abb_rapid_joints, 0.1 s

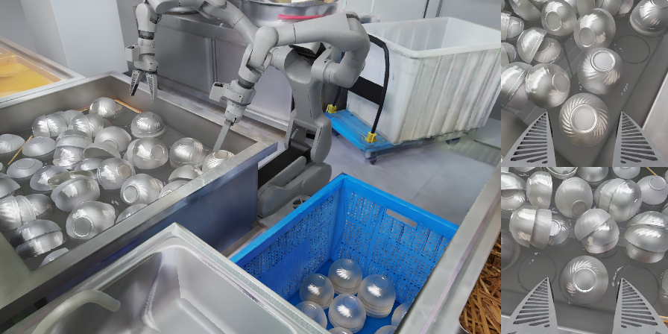R joints 87 -42 -160 -70 100 -74 37, 541 -446 832, 30 5 -95, 17 -99 0, 118. L joints -74 24 132 -89 -117 57 -23, 542 22 798, 23 -32 -92, -82 -57 0, 119. Camera 1341 890 1484, -61 -55 -56, -67 74 0
T_ROB_R: MoveAbsJ [86.8,-41.9,-160.3,-70.0,99.5,-74.1,36.8], vmax, fine, tool0;
T_ROB_R: g_MoveTo 118.5;
T_ROB_L: MoveAbsJ [-74.3,24.2,131.9,-89.0,-117.2,56.9,-22.9], vmax, fine, tool0;
T_ROB_L: g_MoveTo 119.0;

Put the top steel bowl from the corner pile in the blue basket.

T_ROB_R: g_MoveTo 120.0;
T_ROB_L: MoveAbsJ [-73.3,23.7,132.2,-89.1,-117.6,56.4,-22.1], vmax, fine, tool0;
T_ROB_L: g_MoveTo 95.5;
